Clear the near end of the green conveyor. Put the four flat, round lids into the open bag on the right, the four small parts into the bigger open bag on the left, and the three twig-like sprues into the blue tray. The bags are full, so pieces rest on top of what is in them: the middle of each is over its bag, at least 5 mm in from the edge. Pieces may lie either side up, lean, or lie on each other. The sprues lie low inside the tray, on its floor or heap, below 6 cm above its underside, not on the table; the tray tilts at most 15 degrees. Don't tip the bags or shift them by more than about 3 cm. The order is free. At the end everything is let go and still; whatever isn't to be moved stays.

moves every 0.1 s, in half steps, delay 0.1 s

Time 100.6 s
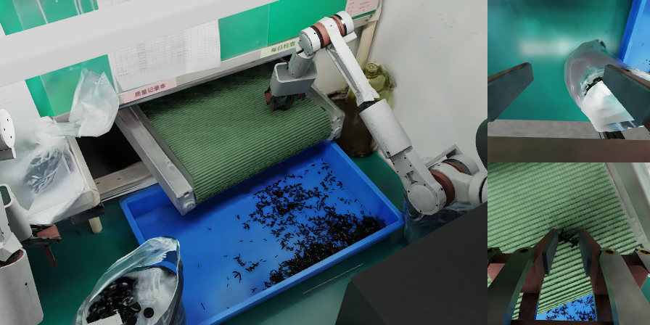C549 R522708479491589545598500519027e583678388 L412684349501600501586498551080e433677309

R501474489e508496514
R500478491e511498518
R503488499
hold
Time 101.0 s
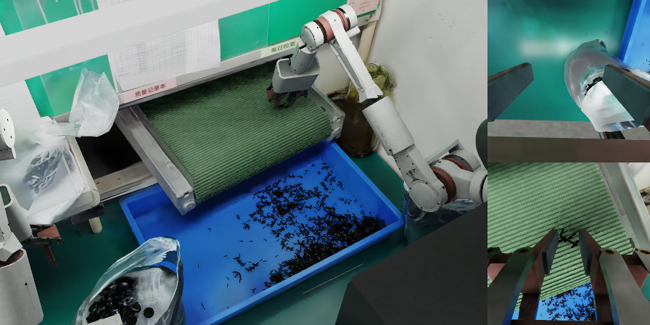C549 R523704477491589545598500519027e584678389 L412684349501600501586498551080e433677309

hold
hold
R483506453499494497500e491510474
R443512348497480494500e472532415
R420510267492470493500e460542367
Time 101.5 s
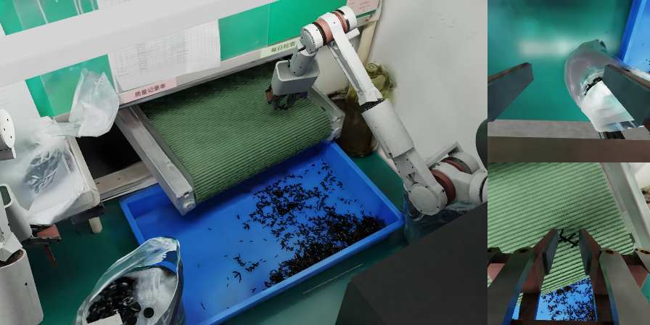C549 R520704469491589544597498522027e582679386 L412684349501600501586498551080e433677309

R434502300492474498500e468530386
R470498407497488501500e488512445
R495502481
hold
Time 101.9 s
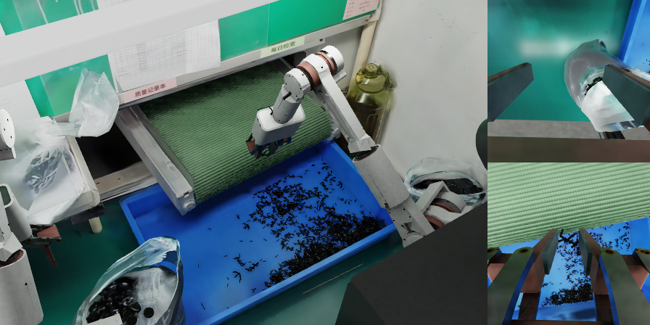C549 R510705438487591539593498536027e578685367 L412684349501600501586498551080e433677309

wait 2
R498562460490492494500e509516475
R495690362467476486500e534550420
R506774269449464480500e552568375
R513672342467478486500e536540417
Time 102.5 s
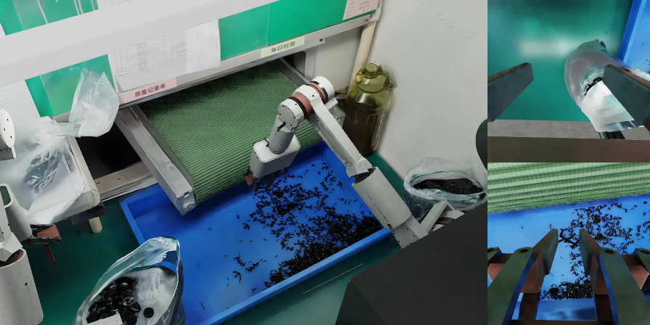C549 R509729420489596524589498547027e581690359 L412684349501600501586498551080e433677309

R515598396479488493500e521520447
R504548445489494499500e510510474
R506522473495498497500
hold
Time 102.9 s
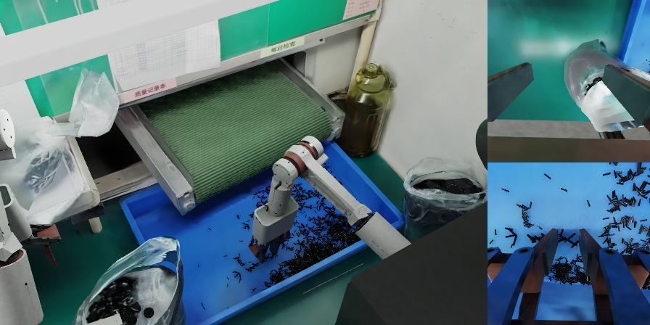C549 R512750400494599509584501555027e586696347 L412684349501600501586498551080e433677309

hold
hold
hold
R500500500500500500514
R500500500500500500512
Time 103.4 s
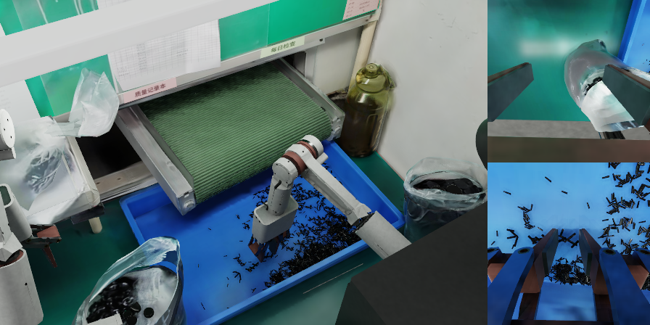C549 R511750400493599509584501555028e586695347 L412684349501600501586498551080e433677309

R500500500500500500508
hold
hold
hold
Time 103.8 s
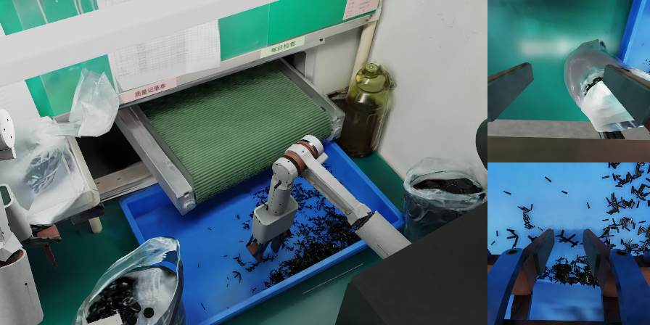C549 R511750400493599509584501555037e586695348 L412684349501600501586498551080e433677309

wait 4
R496468503e493494512
R495398504e478482538
R497350505e468470557
R498374503e472472549
R498442503e487486523
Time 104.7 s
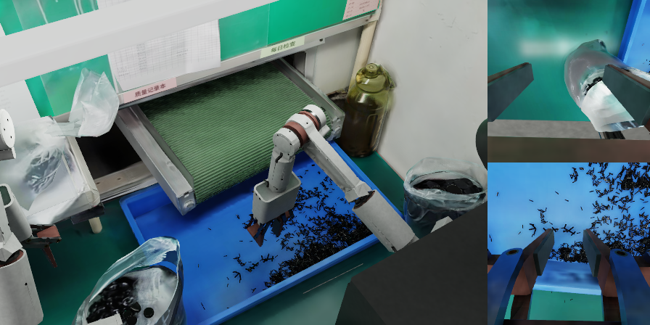C549 R511729400494599509584501555037e582692354 L412684349501600501586498551080e433677309

R499488502
hold
hold
hold
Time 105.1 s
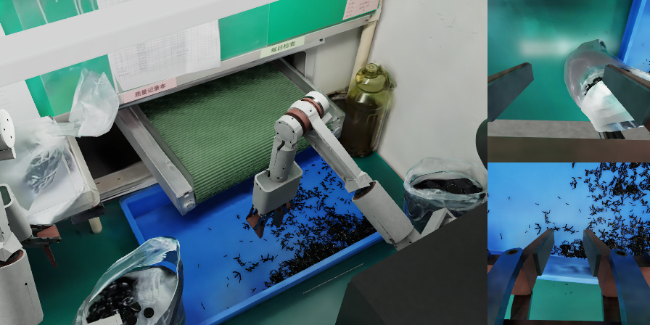C549 R511725400493599509584501555037e581690357 L412684349501600501586498551080e433677309

hold
hold
hold
hold
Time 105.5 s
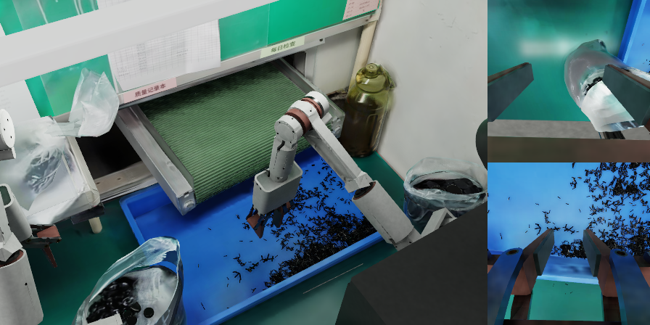C549 R511725400493599509584501555037e581690357 L412684349501600501586498551080e433677309

hold
hold
hold
hold
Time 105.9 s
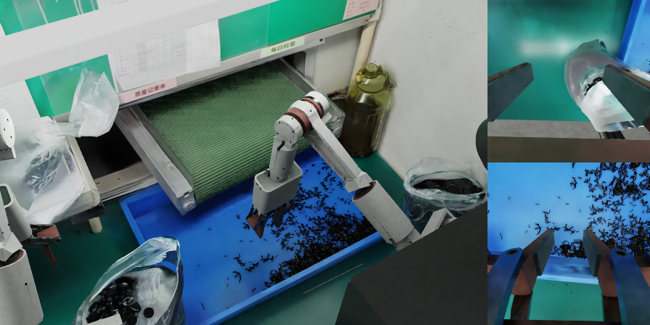C549 R511725400493599509584501555037e581690357 L412684349501600501586498551080e433677309

hold
hold
hold
hold
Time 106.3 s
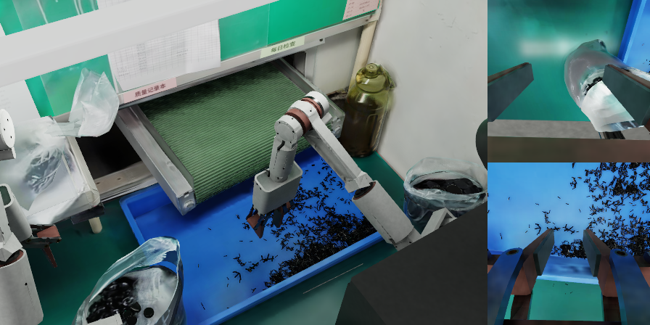C549 R511725400493599509584501555037e581690357 L412684349501600501586498551080e433677309

done
